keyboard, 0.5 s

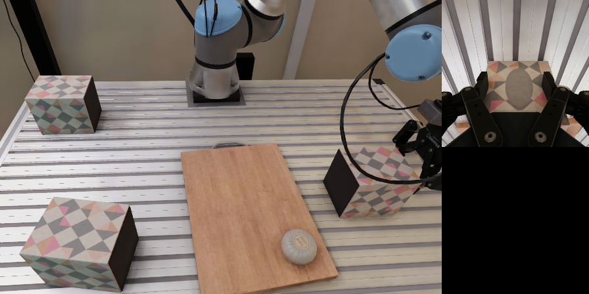R 403 453 397, -26 97 -3, 11 0 -99, 71. Camera 512, 4 70 71, 100 -6 0

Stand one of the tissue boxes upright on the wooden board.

> a44 r21 w1 q5 x1
